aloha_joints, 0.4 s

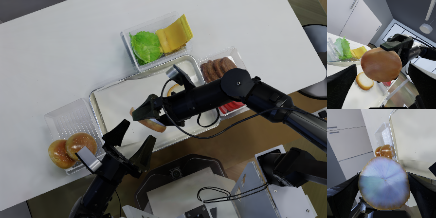R joints 28 87 -59 74 51 1, 248 36 188, 7 88 -48, -23 -45 -86, 91. L joints -23 65 -10 33 -62 -62, 224 77 194, 62 -78 6, -63 -46 62, 99. Camera 162 27 756, 17 -6 -98, -34 -94 0
[-0.401, 1.138, -0.176, 0.569, -1.084, -1.074, 0.99, 0.481, 1.513, -1.021, 1.287, 0.897, 0.012, 0.92]

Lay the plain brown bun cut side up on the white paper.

[-0.143, 0.847, -0.075, 0.856, -0.975, -1.246, 1.00, 0.501, 1.524, -1.063, 1.192, 0.881, 0.068, 0.80]
